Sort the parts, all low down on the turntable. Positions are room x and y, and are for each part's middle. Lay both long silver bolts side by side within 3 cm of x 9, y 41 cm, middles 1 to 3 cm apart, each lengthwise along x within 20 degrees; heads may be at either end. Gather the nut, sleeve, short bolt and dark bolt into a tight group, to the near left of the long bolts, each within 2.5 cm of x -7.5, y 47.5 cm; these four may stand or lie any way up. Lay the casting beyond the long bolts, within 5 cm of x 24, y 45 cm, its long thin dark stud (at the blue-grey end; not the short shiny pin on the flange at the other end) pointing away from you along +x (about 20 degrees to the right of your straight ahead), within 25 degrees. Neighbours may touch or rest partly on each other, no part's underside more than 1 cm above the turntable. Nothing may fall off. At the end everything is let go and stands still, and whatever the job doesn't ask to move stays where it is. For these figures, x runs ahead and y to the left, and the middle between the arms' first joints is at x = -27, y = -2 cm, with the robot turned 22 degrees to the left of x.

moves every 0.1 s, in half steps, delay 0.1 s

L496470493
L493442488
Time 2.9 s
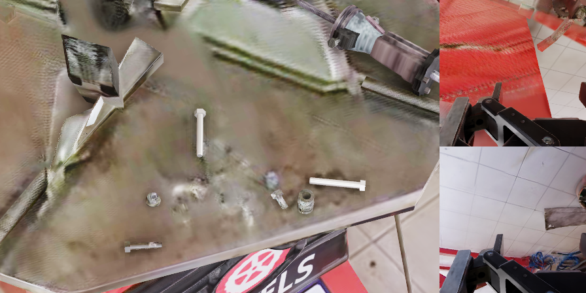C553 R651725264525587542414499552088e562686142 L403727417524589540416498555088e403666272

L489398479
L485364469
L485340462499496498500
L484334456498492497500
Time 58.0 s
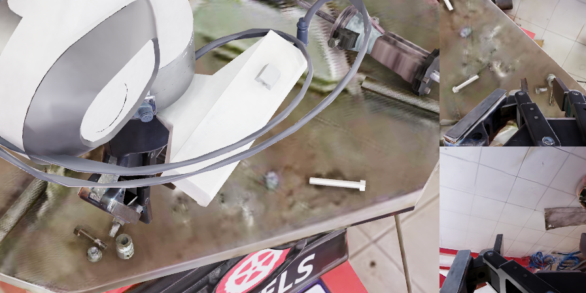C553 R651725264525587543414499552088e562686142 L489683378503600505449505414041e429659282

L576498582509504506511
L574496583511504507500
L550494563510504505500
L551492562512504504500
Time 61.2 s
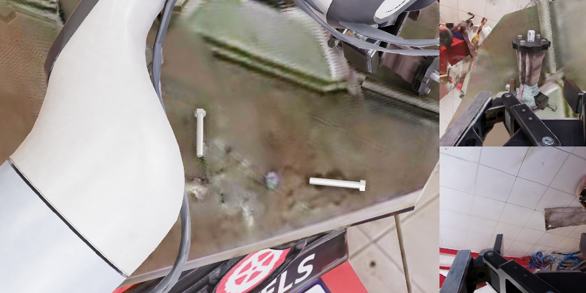C553 R651725264525587543414499552088e562686142 L541684423505596528440525424058e462673331

L501492513509502504500
L501492513509502504500
L502494511508504505500
L502496506505504504500
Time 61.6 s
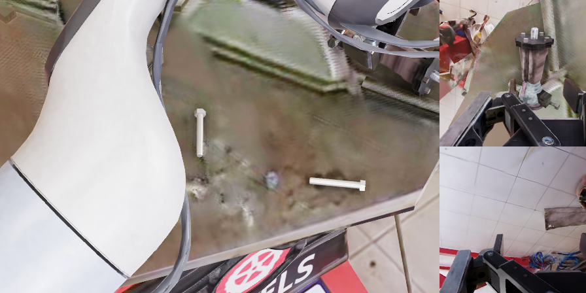C553 R651725264525587543414499552088e562686142 L542683424504595531440527425058e462673331

L500498504
hold
L499500503
hold
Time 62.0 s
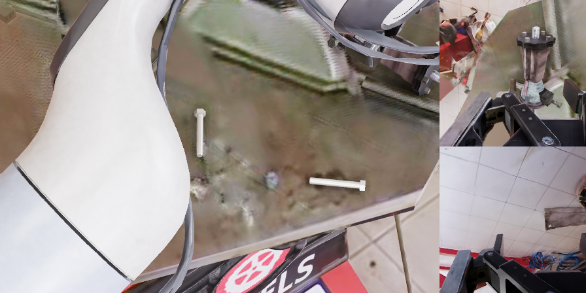C553 R651725264525587543414499552088e562686142 L542683424503595532438527426058e463673331

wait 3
L499518506497496502500
L499534510495496503500
L500536512495494503500
L501538509495494503500
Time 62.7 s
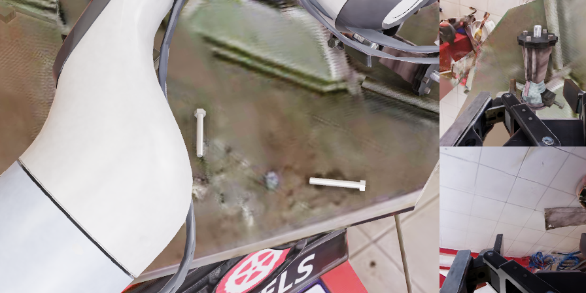C553 R651725264525587543414499552088e562686142 L542685425502595531438526426058e463674332

L500534507495492503500
L499528503495492503500
L498524501497492502500
L499520498498492501500
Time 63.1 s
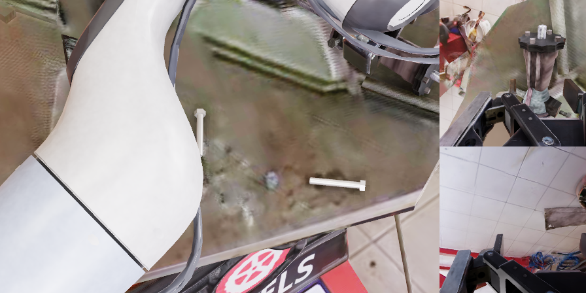C553 R651725264525587543414499552088e562686142 L542691428500596529438523425058e464676333

L499516498497494499500
L498516497499494498500
L496516498
L495518496
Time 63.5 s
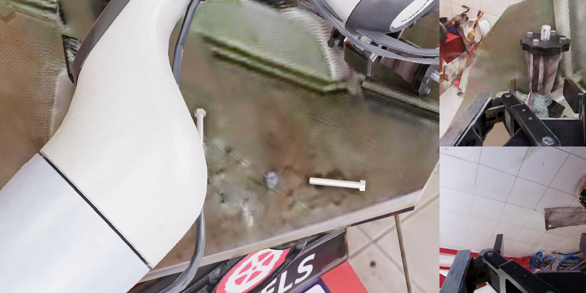C553 R651725264525587543414499552088e562686142 L542692429500596529439523424058e465676334

L493518493497494499500
L492514491497494499500
L491510489497494499500
L493506488499494498500
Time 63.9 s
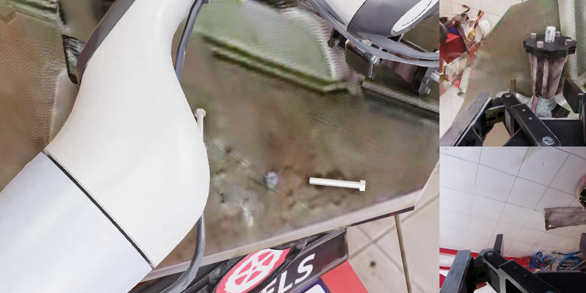C553 R651725264525587543414499552088e562686142 L543694429500596529438522424058e465676334

L493506488499494498500
L491506489497494499500
L490506488497494499500
L489506486
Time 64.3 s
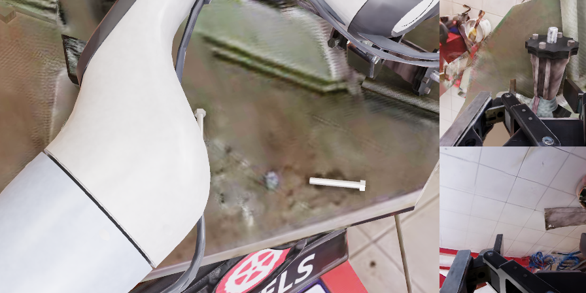C553 R651725264525587543414499552088e562686142 L543694430500596529439523424058e464676334

L489506486
L491508486
L496508490
L500510493
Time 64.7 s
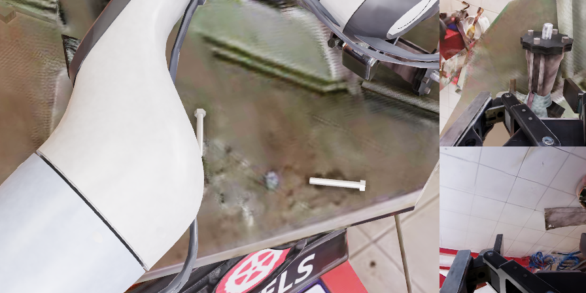C553 R651725264525587543414499552088e562686142 L541693428499596529441523423058e463675333

L505508497
L504504500
L506500501
L504498502
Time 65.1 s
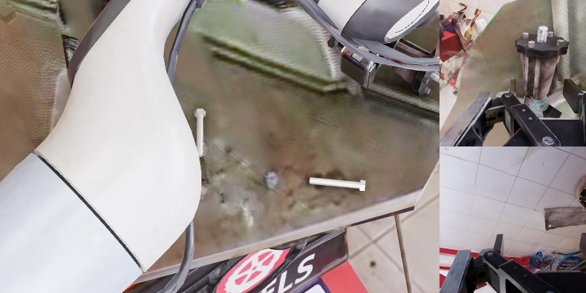C553 R651725264525587543414499552088e562686142 L541695428499596528441522423058e462674332

L504498502
L504498502
L504498502
L504498502
L504498502
L504498502
L504498502
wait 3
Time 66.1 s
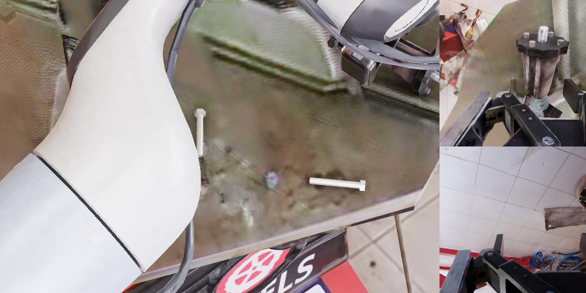C553 R651725264525587543414499552088e562686142 L541694428499596528441522423058e462674332

hold
hold
L503502501500500500460
L502502499500500500460
L502500499500500500460
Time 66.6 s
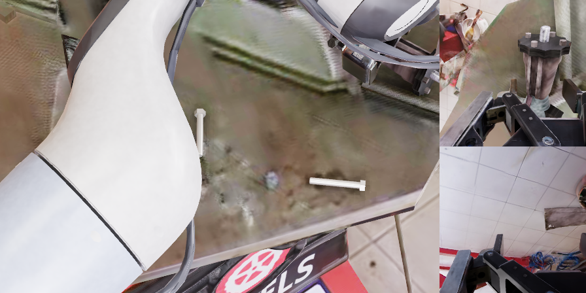C553 R651725264525587543414499552088e562686142 L541694428500596528441522423048e463674332

L501500497500500500460
L499500498500500500469
L499500498500500500469
L499500498500500500469
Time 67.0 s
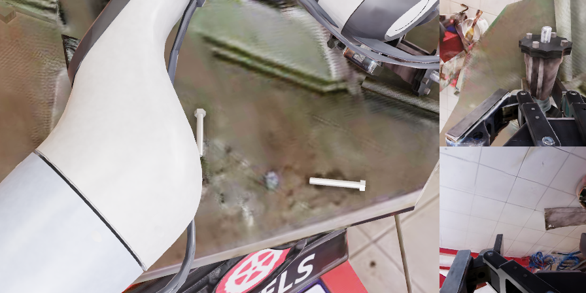C553 R651725264525587543414499552088e562686142 L542694428500596528441522423031e463674332

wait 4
L498486497498506501490
L497472495498510501490
L496468493497528502490
L498464497497542502490
L496462498497550502490
L492464495497554502490
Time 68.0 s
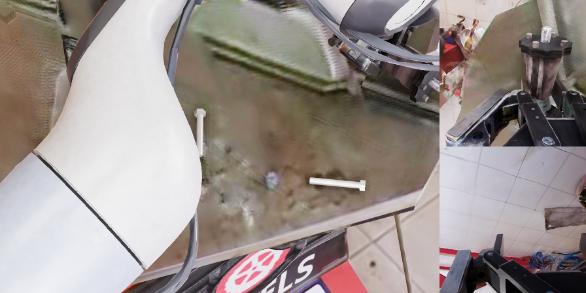C553 R651725264525587543414499552088e562686142 L542693426502597524428518433031e463675333

L490466495496556500490
L489470493496556500490
L486472490496556500490
L485474488496556500490
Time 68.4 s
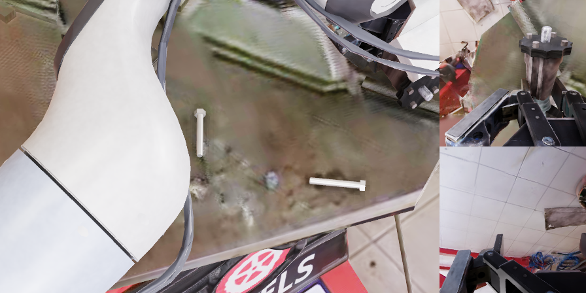C553 R651725264525587543414499552088e562686142 L542692424506598519412515455031e462675334

L487474487497558499490
L486474490497558499490
L486474490499558498490
L485474488499556498490
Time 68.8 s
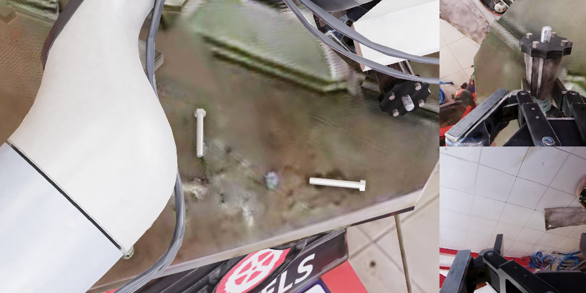C553 R651725264525587543414499552088e562686142 L541692422510598514403513479031e461675335

L487474487500556496490
L487476487500556496490
L487476487500558496490
L484478486500558496490
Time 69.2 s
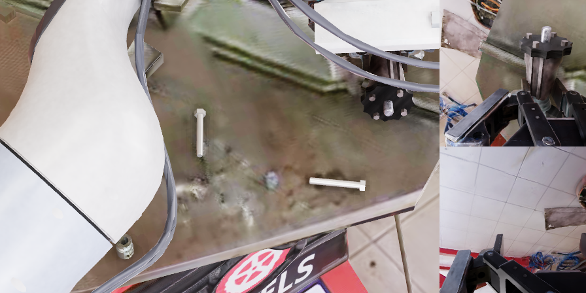C553 R651725264525587543414499552088e562686142 L541692421514599508401514507031e460675336

L487478487500556493490
L489478490502556492490
L489480493504556491490
L489484493504556491490
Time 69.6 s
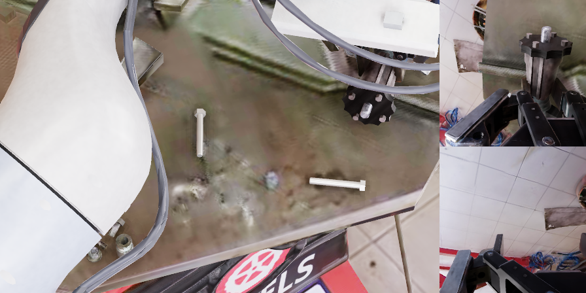C553 R651725264525587543414499552088e562686142 L540691419519598502409517539031e458675337

L490488492504556488490
L490492492504556488490
L490494492504556488490
L491492494506554487490
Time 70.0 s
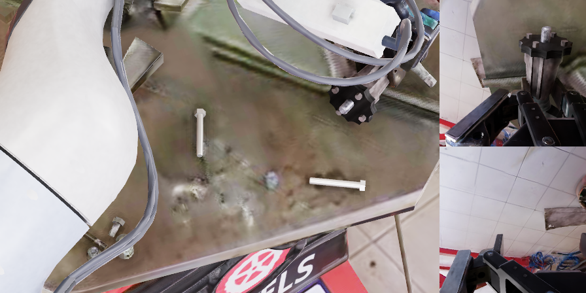C553 R651725264525587543414499552088e562686142 L540692418524597496425521563031e456675338

L492494495507542489490
L493498497506532491490
L494496499506518494490
L496496498507510496490
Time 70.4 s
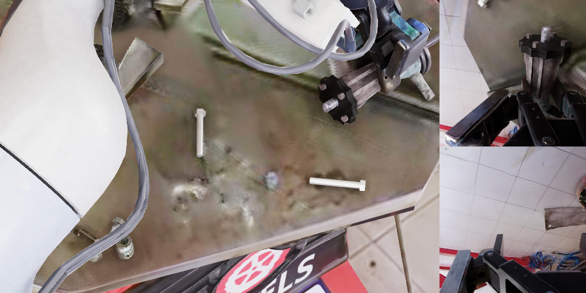C553 R651725264525587543414499552088e562686142 L540693418526596492438523575031e455674338

L496496498505504497490
L495496496505502497490
L492496495
L490496495
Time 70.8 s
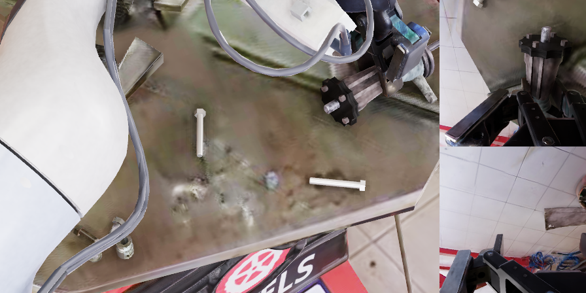C553 R651725264525587543414499552088e562686142 L541694418527596491441523577031e454674338

L487496494
L487496494
L487496494
L487496494
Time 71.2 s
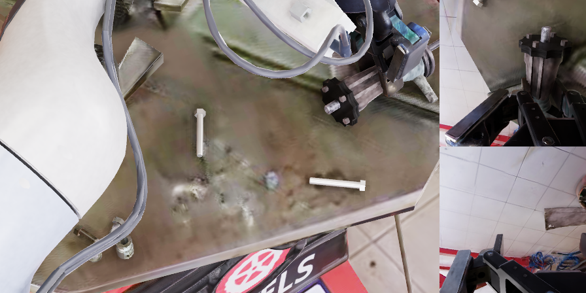C553 R651725264525587543414499552088e562686142 L541694418527596492441523577031e454673338

L488496496
L490496495
L495496496
L501496497
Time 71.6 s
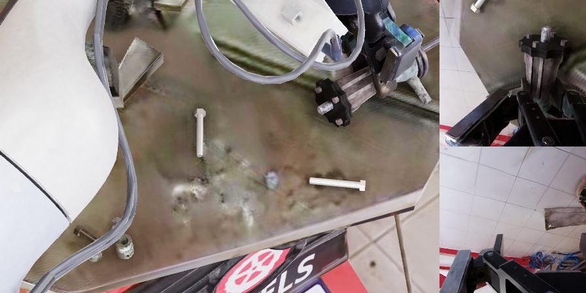C553 R651725264525587543414499552088e562686142 L539694418527596493441522578031e452672336

L504498500
L506500501
L505500504
L502500503
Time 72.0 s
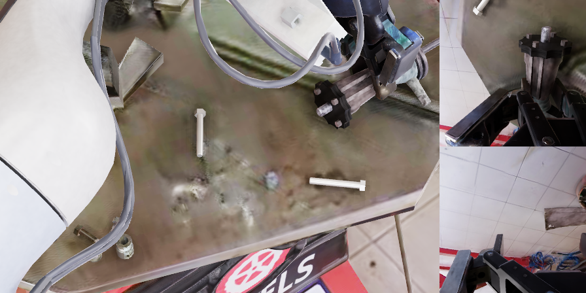C553 R651725264525587543414499552088e562686142 L539694417527596493441522578031e452671335

L502498503
L502498503
L502498503
L502498503
L502498503
L502498503499500498526
L502498503499500498526
L502498503499500498526
L499504503500500500517
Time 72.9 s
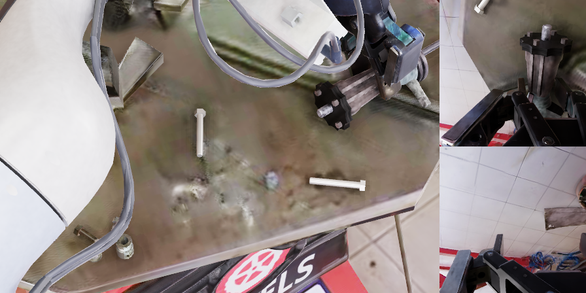C553 R651725264525587543414499552088e562686142 L539692417529596494441522578052e452671335

L498514501498500504505
L498518501
L500518500
L499514498
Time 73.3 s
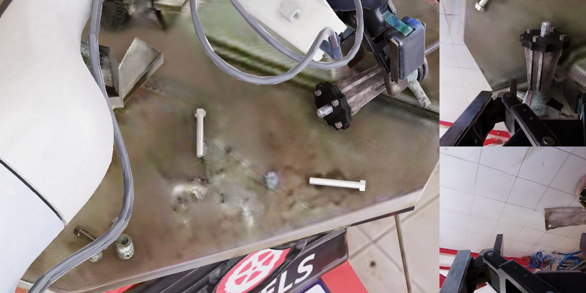C553 R651725264525587542414499552088e562686142 L539693418529596493441523578057e452672335

L499508498
L498502497
hold
hold
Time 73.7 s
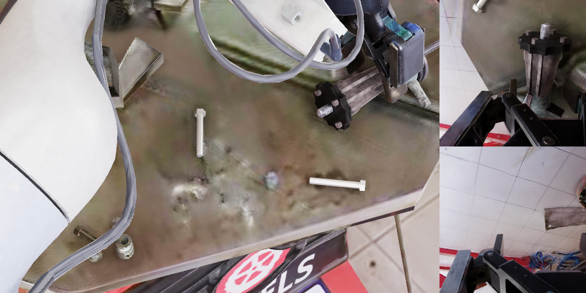C553 R651725264525587542414499552088e562686142 L539694417528596492441523578057e452672336

L496474500503498501500
L494450499504498500500
L487440482508508502500
L483440466510518505500
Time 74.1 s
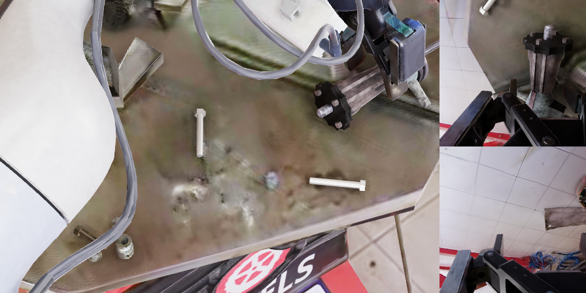C553 R651725264525587542414499552088e562686142 L539690416528596492442523578057e453672336

L476462444512530511472
L468482428514538515472
L468494435513534513474
L460506429515538516490
